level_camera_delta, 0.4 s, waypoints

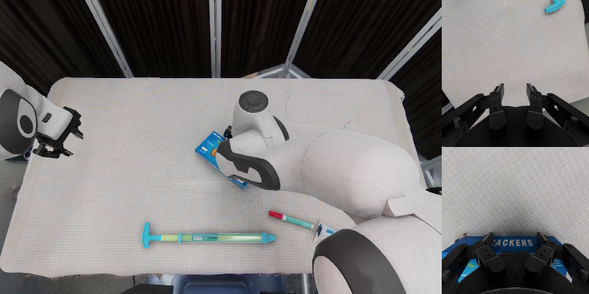R 81 837 317, 0 100 1, 79 0 -61, 84. L -399 644 263, 0 100 0, -36 0 -93, 44. Camera 870, 1 93 37, 100 -1 0

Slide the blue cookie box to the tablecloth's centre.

R500500501500500500501 L500500500500500500499
